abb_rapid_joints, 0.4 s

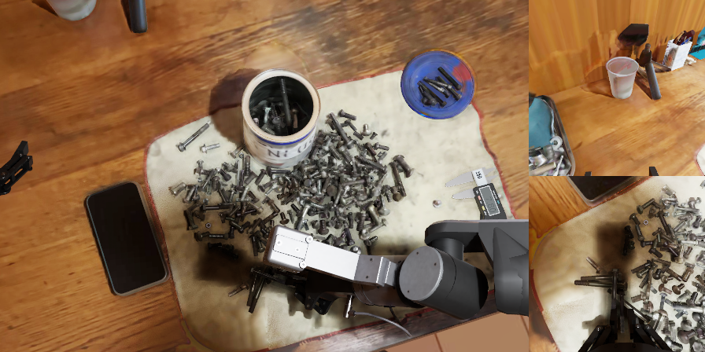R joints 64 55 -107 -123 65 31 -12, 284 -26 13, 22 53 -82, 92 -39 0, 11. L joints 8 19 -21 -116 1 54 -42, 466 331 127, 79 -21 -58, -25 -97 1, 70. Camera 115 37 1056, 29 -3 -96, -12 -99 0
T_ROB_R: MoveAbsJ [64.2,54.9,-107.2,-122.9,64.5,31.3,-11.8], vmax, fine, tool0;
T_ROB_R: g_MoveTo 11.4;
T_ROB_L: MoveAbsJ [7.7,18.9,-21.4,-116.3,1.3,53.7,-41.8], vmax, fine, tool0;
T_ROB_L: g_MoveTo 70.4;

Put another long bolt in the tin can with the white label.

T_ROB_R: MoveAbsJ [64.1,55.0,-107.3,-122.8,64.3,31.1,-11.7], vmax, fine, tool0;
T_ROB_R: g_MoveTo 0.0;
